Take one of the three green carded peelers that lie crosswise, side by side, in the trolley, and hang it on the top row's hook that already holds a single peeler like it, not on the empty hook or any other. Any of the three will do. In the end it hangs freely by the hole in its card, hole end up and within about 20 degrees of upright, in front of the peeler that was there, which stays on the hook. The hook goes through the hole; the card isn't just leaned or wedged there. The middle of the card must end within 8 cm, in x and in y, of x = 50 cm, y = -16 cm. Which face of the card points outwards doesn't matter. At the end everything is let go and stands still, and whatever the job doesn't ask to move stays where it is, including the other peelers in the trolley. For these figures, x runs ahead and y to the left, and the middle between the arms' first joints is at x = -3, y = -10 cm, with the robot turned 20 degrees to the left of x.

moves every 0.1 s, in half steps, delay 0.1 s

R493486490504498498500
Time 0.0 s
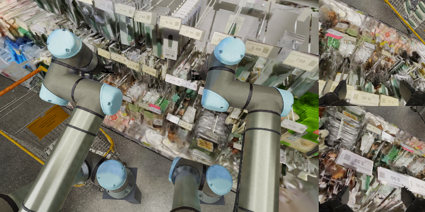C556 R549643380501588547400500501088 L441638386503585552400501504088

R473444464512494493500
R446388420523486488500
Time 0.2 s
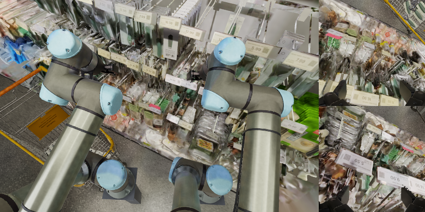C556 R549641379501587549400501501088 L441638386503585552400501504088

R426340367537480483500
R422314311547476482500
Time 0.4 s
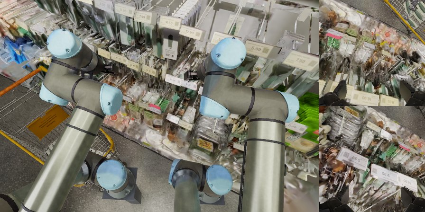C556 R543630371502583556400505496088 L441638386503585552400501504088

R434308260555474484500
R463378334535482491500
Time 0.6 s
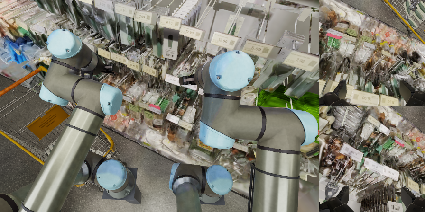C556 R536613353502573568401512489088 L441638386503585552400501504088

R482392315538482493500
R504398281542482495500
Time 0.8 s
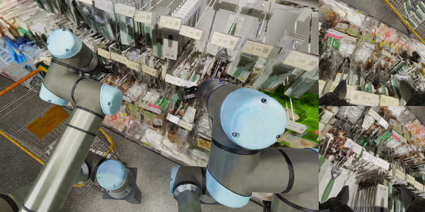C556 R533601336500564577402517485088 L441638386503585552400501504088

R507410305538484497500
R526438319532486500500
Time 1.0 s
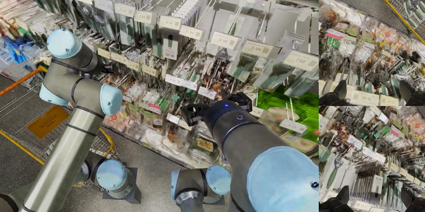C556 R533591315495553585404521482088 L441638386503585552400501504088

R543452320530486502500
R556450291536484503500
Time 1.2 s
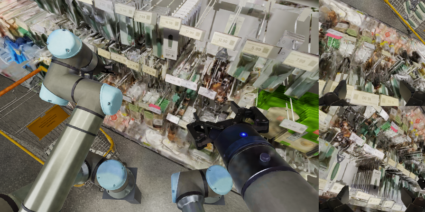C556 R535586301492545589405522480088 L441638386503585552400501504088

R544476370524490504500
R522492442510496503500
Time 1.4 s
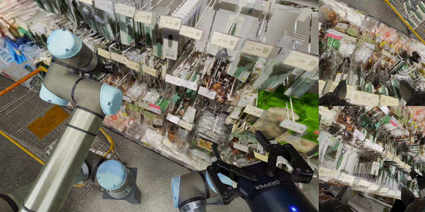C556 R540582283487535593405524478088 L441638386503585552400501504088

R507498485
hold
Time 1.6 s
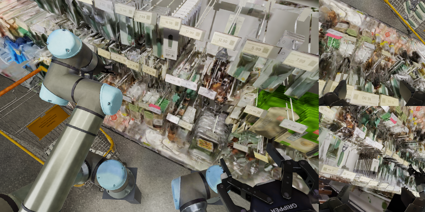C556 R542582278486532594405523478088 L441638386503585552400501504088

hold
hold
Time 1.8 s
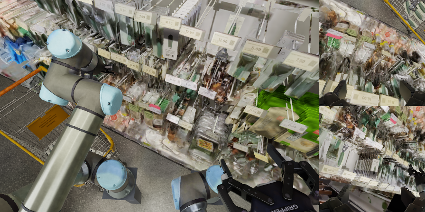C556 R542581278486533594405523478088 L441638386503585552400501504088

L498502502500498500500
L490510505498490496500
L479524512496480494500
L465538517493470490500
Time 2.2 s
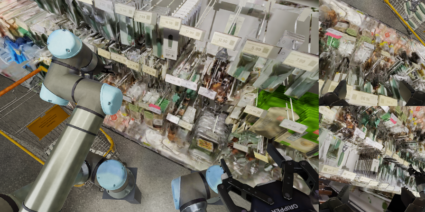C556 R542581278486533594405523478088 L440639386502586552400502501088

L453550520491460487500
L439562521489450483500
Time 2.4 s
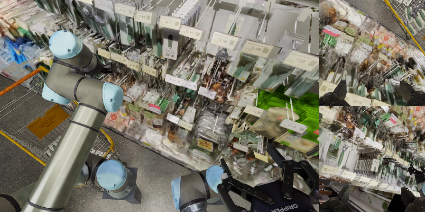C556 R542581278486533594405523478088 L436642388500587550401505491088

L429574519489442481500
L417584514489434481500
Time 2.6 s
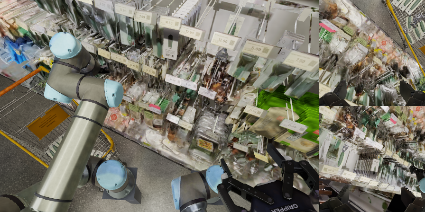C556 R542581278486533594405523478088 L431648390497589546404510474088

L404592509488428479500
L396600500486422477500
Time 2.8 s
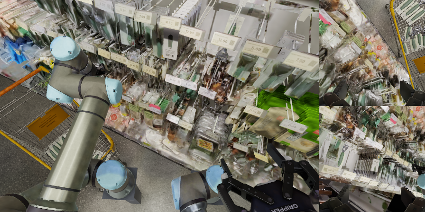C556 R542581278486533594405523478088 L423656391493590542413515454088

L387606490488416475500
L382612477488412477500
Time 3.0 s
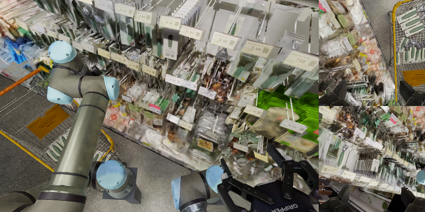C556 R542581278486533594405523478088 L413665391490593536428518433088

L379616463490410477500
L380620449490408477500
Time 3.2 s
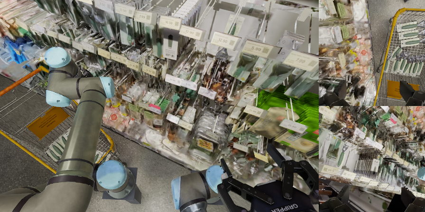C556 R542581278486533594405523478088 L402675388488595530452520415088

L383620437490406477500
L388620424490406479500
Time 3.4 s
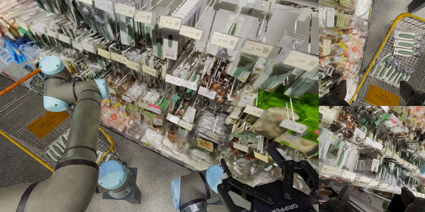C556 R542581278486533594405523478088 L391686384487596523480520404088

L395616414492406479500
L407612405493410481500
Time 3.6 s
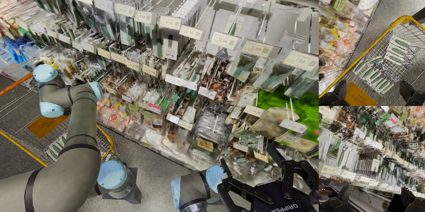C556 R542581278486533594405523478088 L381697376488598516511518402088

L418608400493412483500
L432602399493418484500
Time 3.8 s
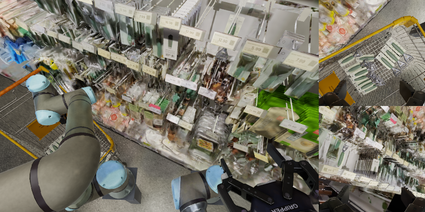C556 R542581278486533594405523478088 L372707368490599511540514409088

L442592400493422486500
L455582405495430486500
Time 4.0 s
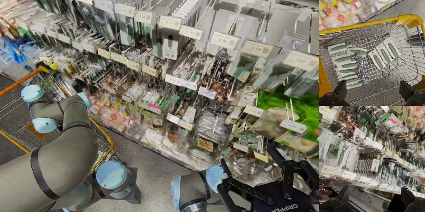C556 R542581278486533594405523478088 L366716358492600506563510423088

L465572412495438488500
L476562424495448490500
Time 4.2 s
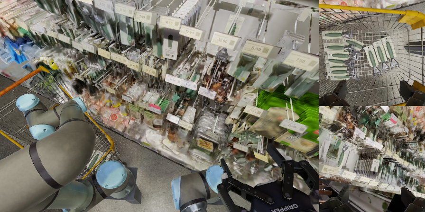C556 R542581278486533594405523478088 L362724350496600503578505438088

L483548437495458492500
L489536455498468494500
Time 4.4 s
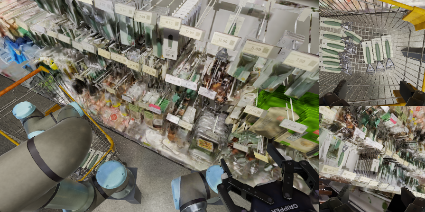C556 R542581278486533594405523478088 L360729343498600501587502451088

L494522472498482496500
L499510488500492498500
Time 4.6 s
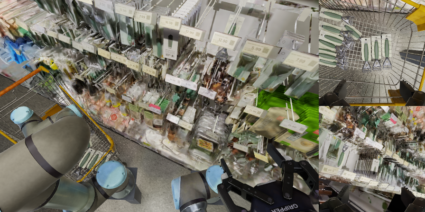C556 R542581278486533594405523478088 L359732339500600500592500460088

L500502496
hold
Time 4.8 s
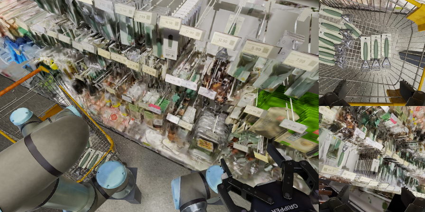C556 R542581278486533594405523478088 L359733338500600500592500462088

hold
hold
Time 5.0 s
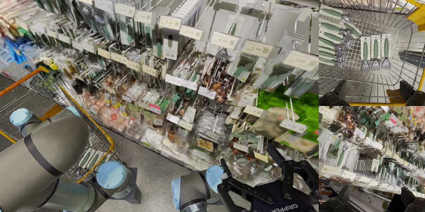C556 R542581278486533594405523478088 L359733338500600500592500462088

hold
L496506504
L489520513
L478544526
L467568537
